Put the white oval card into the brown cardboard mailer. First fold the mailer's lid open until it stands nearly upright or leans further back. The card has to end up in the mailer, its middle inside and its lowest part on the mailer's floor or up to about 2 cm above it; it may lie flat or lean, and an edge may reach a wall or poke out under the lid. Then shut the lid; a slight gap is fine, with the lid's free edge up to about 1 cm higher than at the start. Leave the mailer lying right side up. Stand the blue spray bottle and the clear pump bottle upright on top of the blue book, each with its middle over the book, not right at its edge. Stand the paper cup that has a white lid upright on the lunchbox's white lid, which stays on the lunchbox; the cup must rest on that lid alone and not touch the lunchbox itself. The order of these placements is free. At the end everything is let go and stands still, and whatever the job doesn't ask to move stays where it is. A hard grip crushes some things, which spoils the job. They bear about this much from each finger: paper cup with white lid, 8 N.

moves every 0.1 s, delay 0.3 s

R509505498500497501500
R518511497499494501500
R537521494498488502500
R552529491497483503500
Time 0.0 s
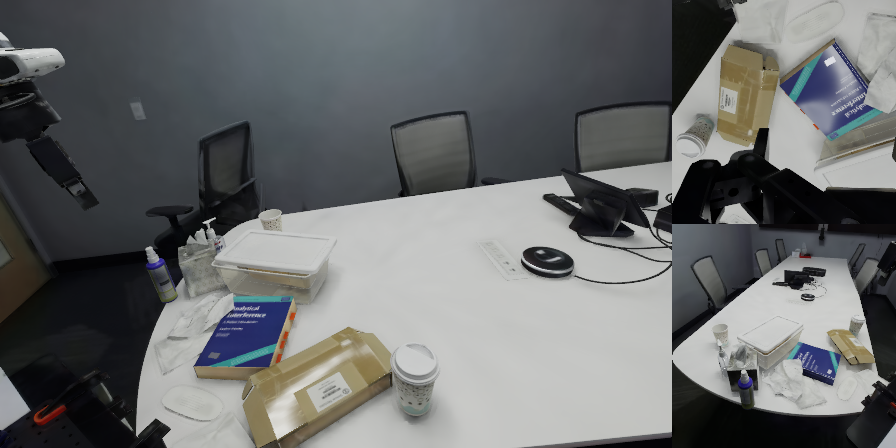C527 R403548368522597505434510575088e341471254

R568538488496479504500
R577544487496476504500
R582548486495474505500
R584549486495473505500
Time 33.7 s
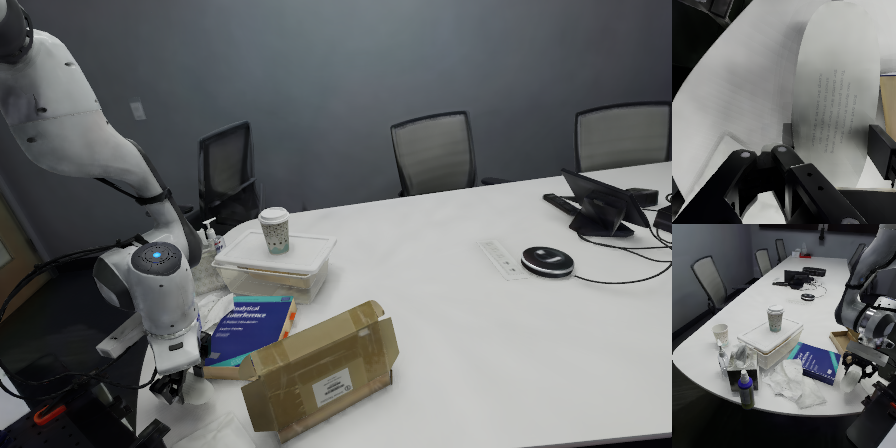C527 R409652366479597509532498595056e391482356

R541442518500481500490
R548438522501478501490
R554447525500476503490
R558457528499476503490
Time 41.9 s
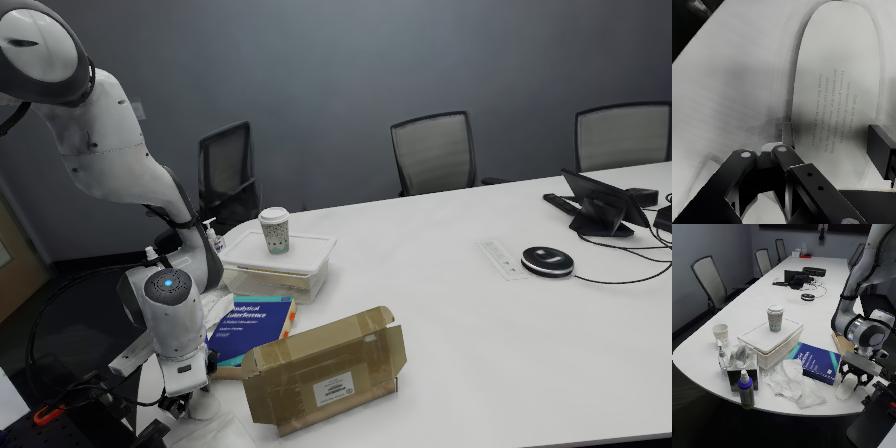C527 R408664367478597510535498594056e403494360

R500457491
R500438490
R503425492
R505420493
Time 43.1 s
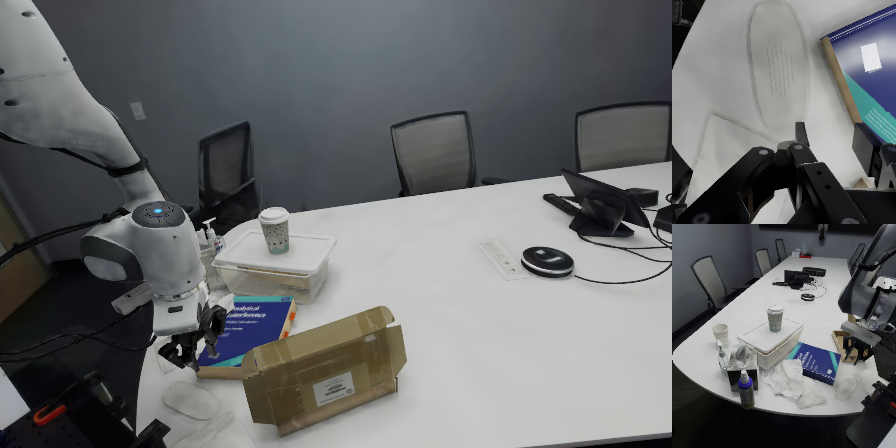C527 R420637372488599508556500583034e393471343

R540490512492533487491
R548492514490536486500
R551493517490538486500
R554494518489538485500
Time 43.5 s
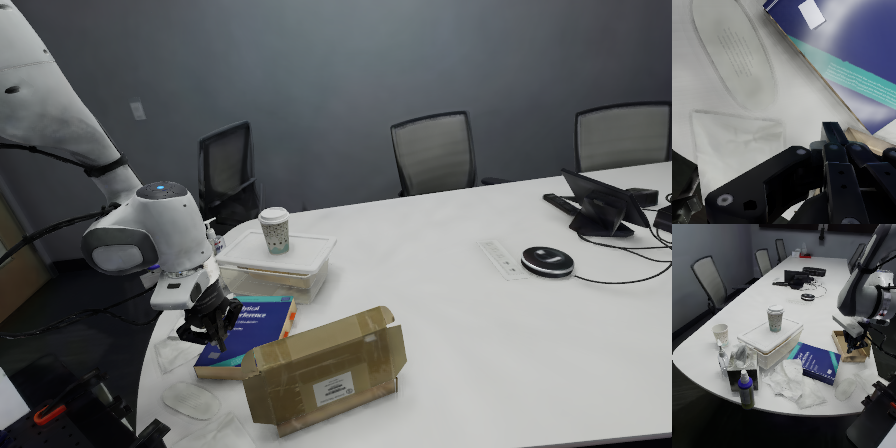C527 R430632375501600501579499561000e383471346

R556495518488538484500
R558496518487539484500
R559496518487539484500
R557497517488537484500
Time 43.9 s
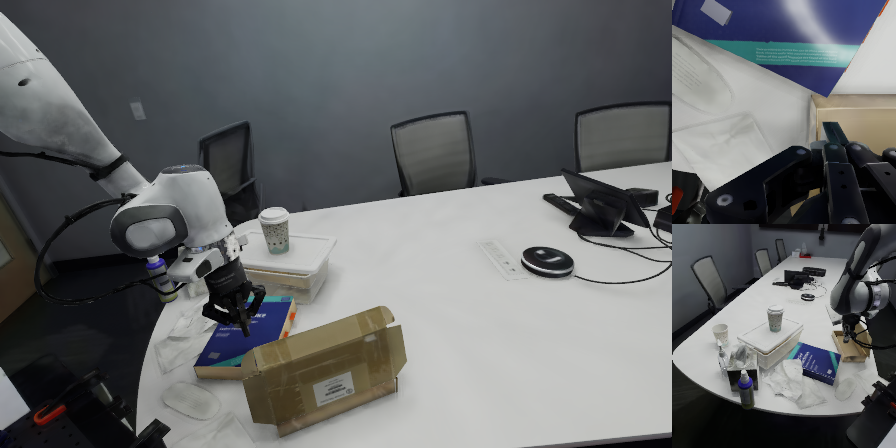C527 R443628381510599491596493528000e371477354

R555497515488535485500
R547499512489530487500
R541500510490526489500
R532502507493520491500
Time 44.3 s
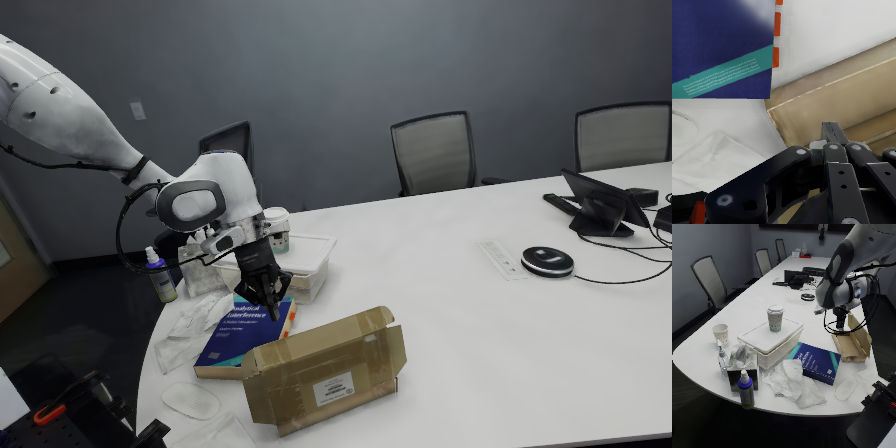C527 R458625387516596475598481491000e363490365

R526502504495516494500
R517503501497510496500
R511503500498506498500e508512505
R506502499499504500500
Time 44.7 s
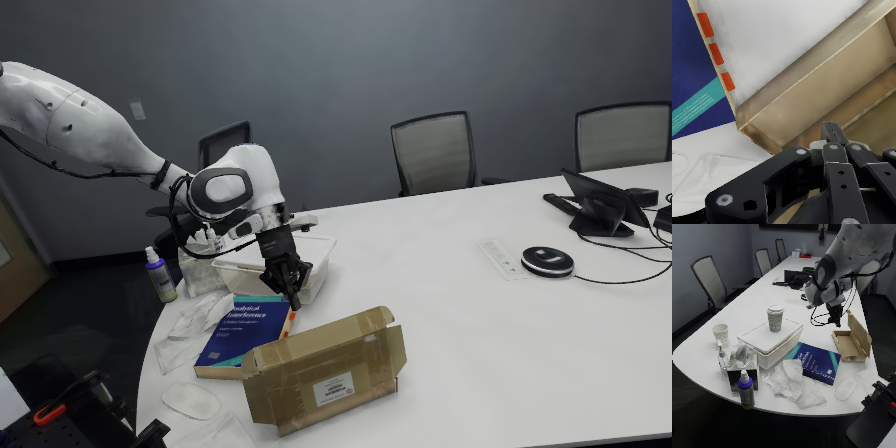C527 R468624391519591463590469470000e363503371

R503502498499503500500
R502502498
R502503498
R502502498
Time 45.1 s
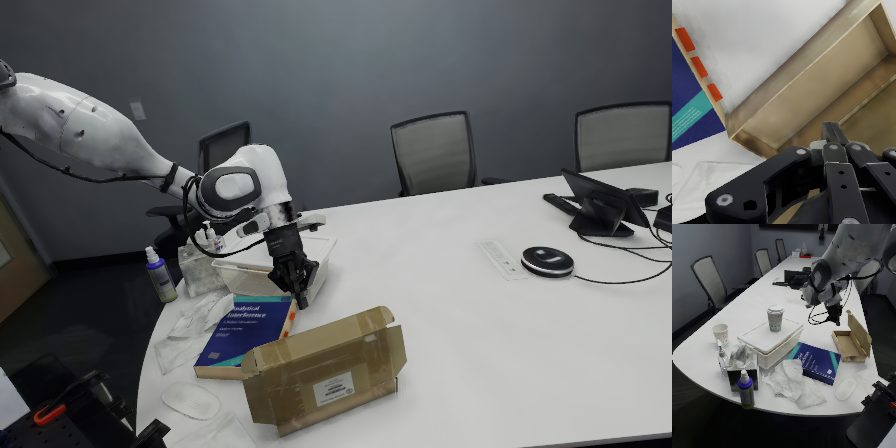C527 R471624391519590460588466467000e364507373

R502502499
hold
R499502501
R498502501
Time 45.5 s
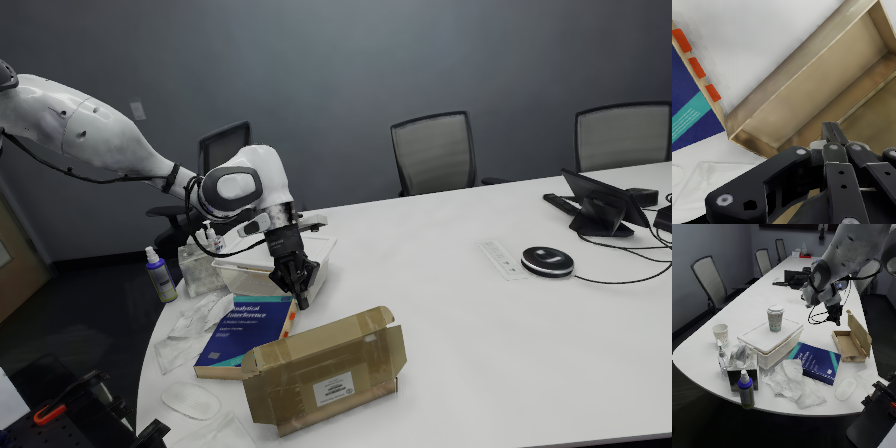C527 R472624391519590460587466465000e364507373

R497502501
R498501500
hold
hold
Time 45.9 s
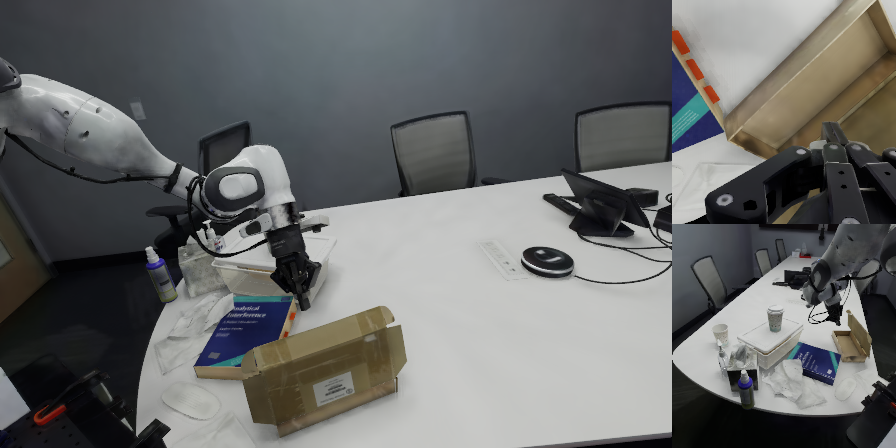C527 R472625391518590460587466464000e365507373

hold
R497506494501501500500
R493513488502502501500
R487527476503504501500
R483539466504505501500
R482547461506506501500
R484549459506505500500
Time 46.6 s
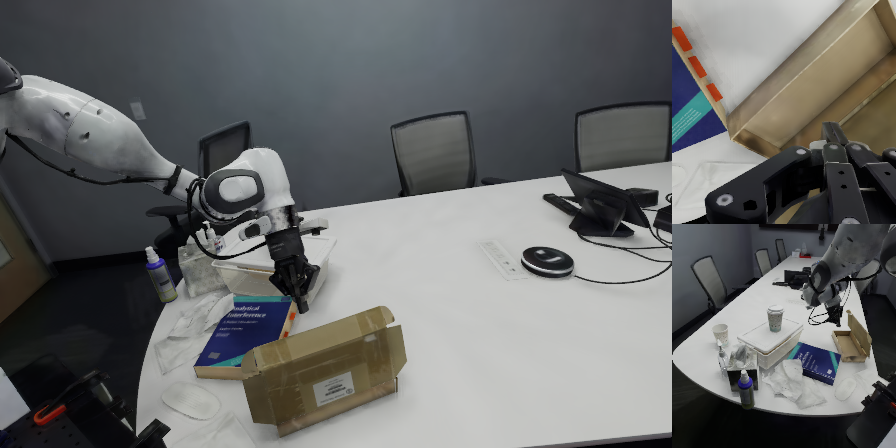C527 R471627389517590459587467464000e366508374

R490547461506503500500
R496544463505501500500
R501541466505499500500
R505539468504498499500
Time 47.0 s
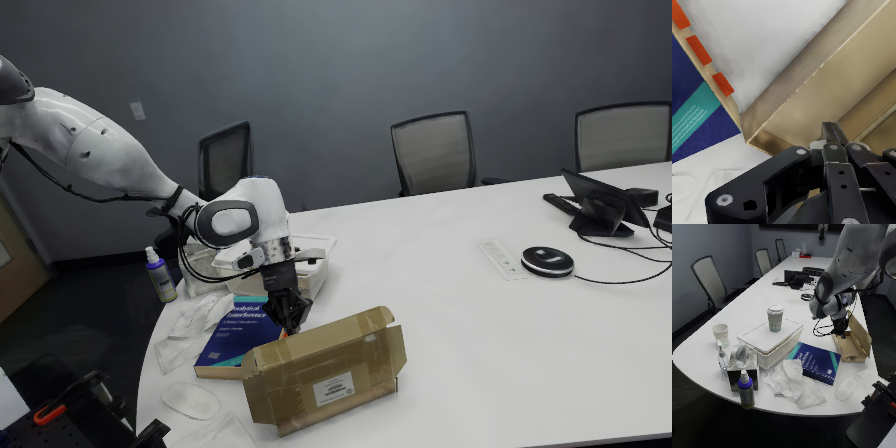C527 R465641379512591461585470457000e367510374

R507531472504498499500
R508525475503497499500
R509519478504497499500
R510515479504497499500
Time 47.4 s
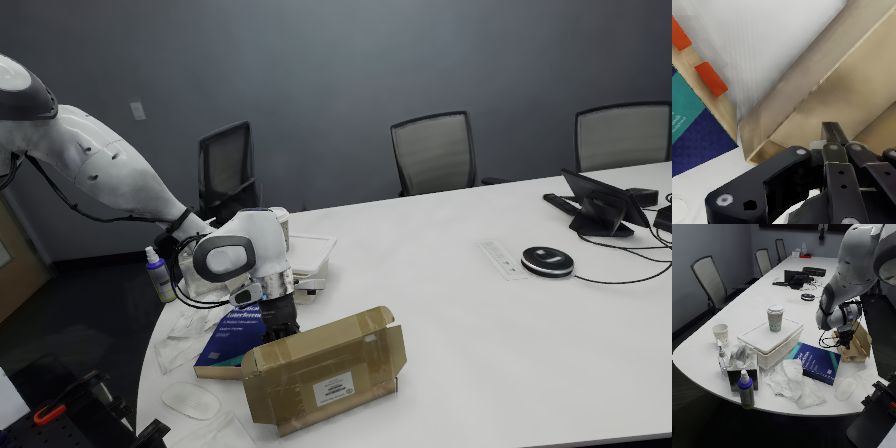C527 R463654370510593464584473454000e372513375

R510513479504498499500
R510512478503498499500
R509509481503498499500
R507507484503497499500
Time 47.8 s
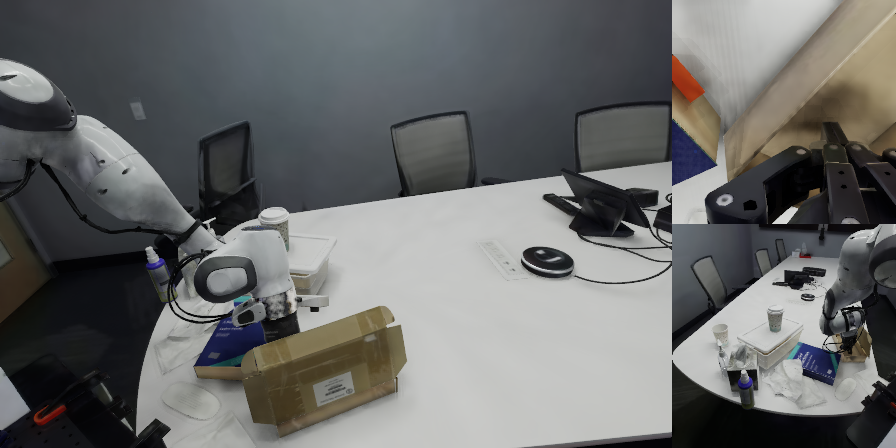C527 R464660366510594467585475453000e377516376

R506504487505497500500
R504503489507497501500
R504504488510498502500
R503504488512498502500
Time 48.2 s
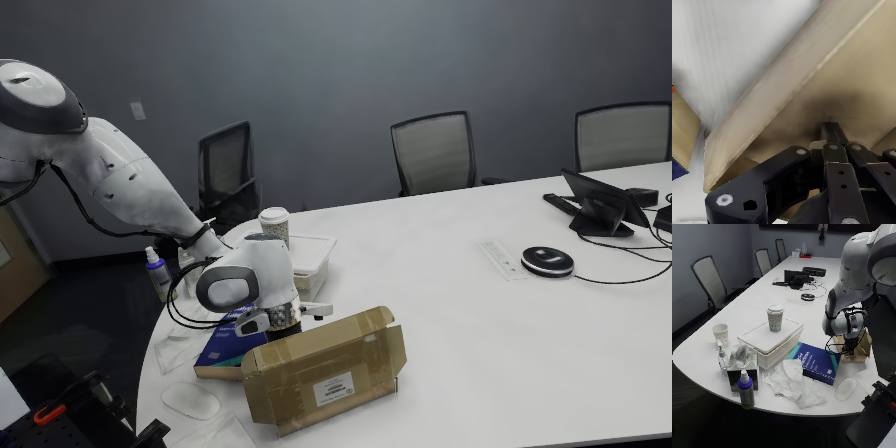C527 R466663363509595470585477452000e382516375

R504504488513499503500
R503504488513499503500
R503504487513499503500
R502505487512499502500
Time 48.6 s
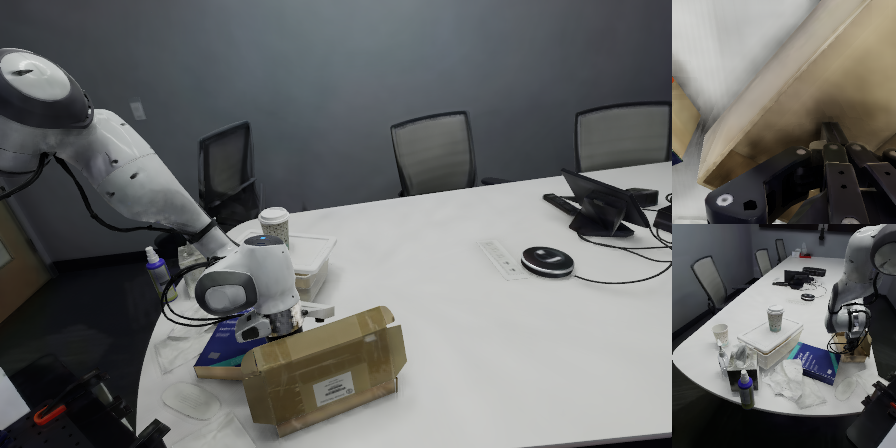C527 R466663363506597478586484451000e388513373

R501505487510498502500
R500505486508498501500
R500504486507498501500
R499504485506499500500
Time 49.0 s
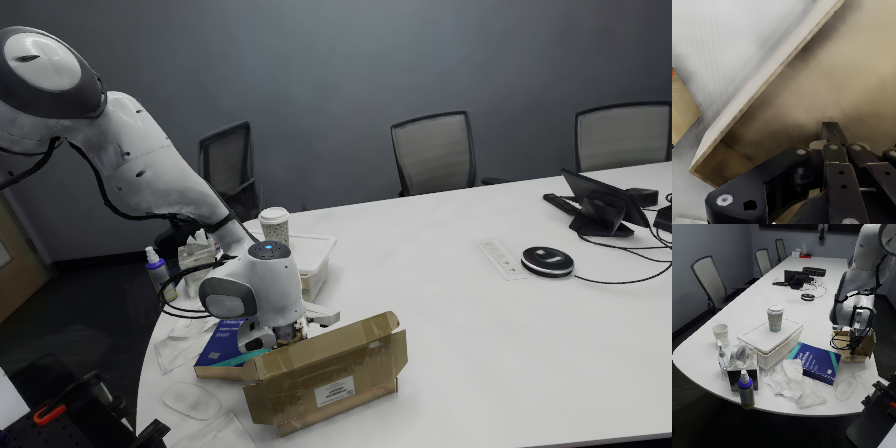C527 R467663364501600492586495449000e399507368

R499504485503499499500
R499504485
R498504485
R498504486498498498500
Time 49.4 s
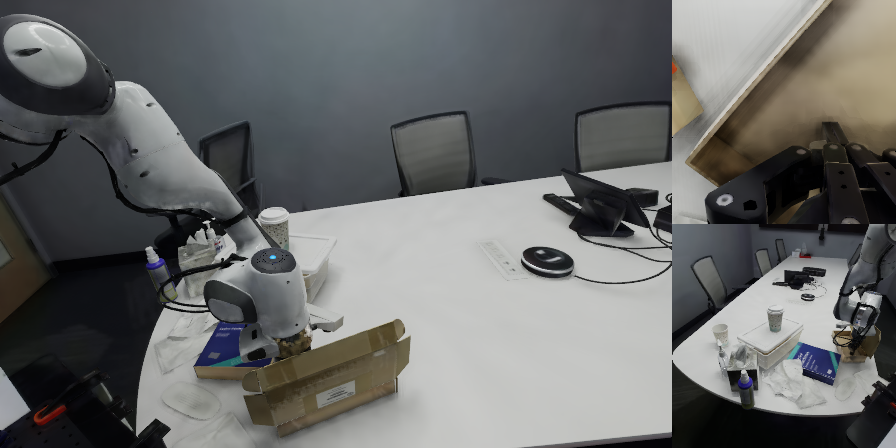C527 R467663364498600501586503449000e406504364

R498504486498498498500
R498504486
R497504486
R497504486
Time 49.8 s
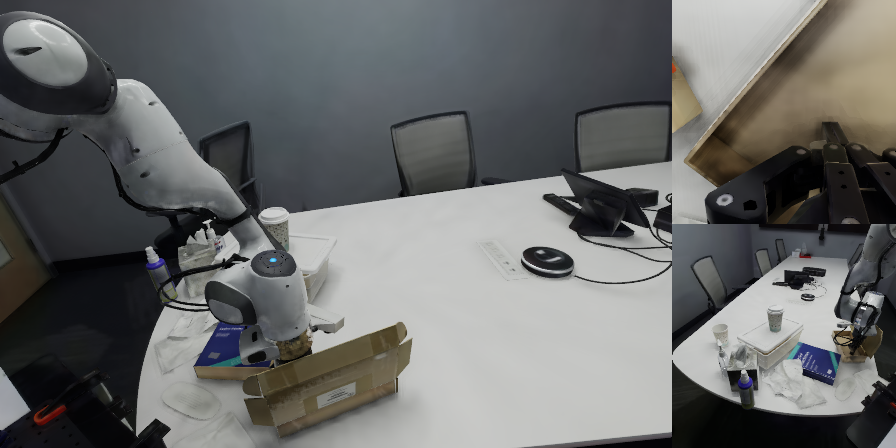C527 R468663364498600503586503449000e407504363

R497504486
R497504486
R497503486499499500500
R497503486501499501500
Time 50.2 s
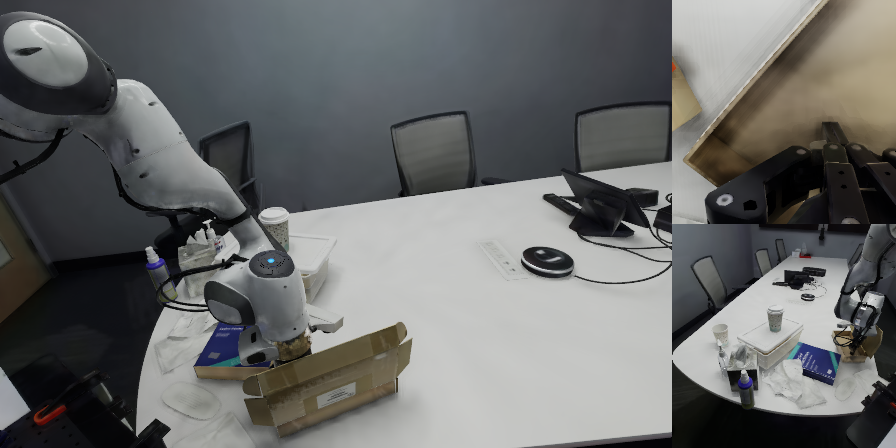C527 R468663364499600503586503450000e407504363

R497502486502499501500
R497501486503499502500
R497501486
R497502487
R495500489496500500500
